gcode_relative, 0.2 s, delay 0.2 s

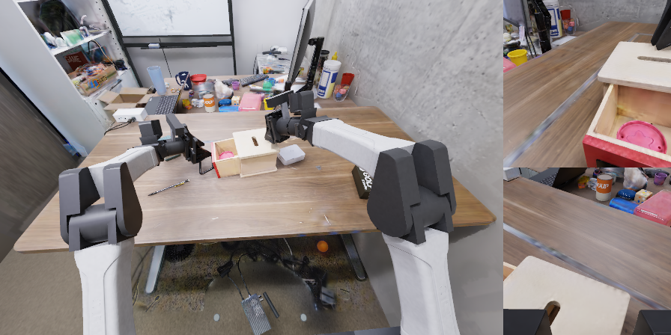R 618 -62 122, 75 48 -46, 54 -84 0, 20. L 626 184 72, 50 -84 -23, -86 -50 -5, 64. Camera 71 42 542, 69 -5 -73, -8 -100 -1

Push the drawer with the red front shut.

T1 G91 G1 X0.3 Y-0.5 Z-0.2 A-0.1 B0.1 C0.1 S20.0
T2 G91 G1 X3.7 Y-21.1 Z-0.1 A-1.6 B-1.0 C-0.2 S64.5
